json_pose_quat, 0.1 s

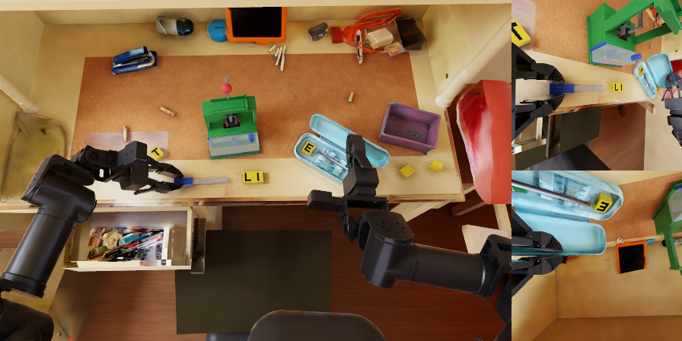R 530 -190 104, 99 -1 -17, 16 -12 98, 5. L 458 257 21, 2 -72 -69, -100 -3 1, 20. Camera 150 58 974, 33 -1 -94, -2 -100 0
{"right": {"position": [0.530, -0.190, 0.104], "rotation": [0.433, 0.574, 0.504, 0.479], "gripper": 0.005}, "left": {"position": [0.458, 0.257, 0.021], "rotation": [0.274, 0.662, -0.639, 0.279], "gripper": 0.020}}

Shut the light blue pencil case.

{"right": {"position": [0.523, -0.184, 0.101], "rotation": [0.462, 0.548, 0.502, 0.484], "gripper": 0.040}, "left": {"position": [0.460, 0.257, 0.022], "rotation": [0.272, 0.663, -0.639, 0.280], "gripper": 0.000}}
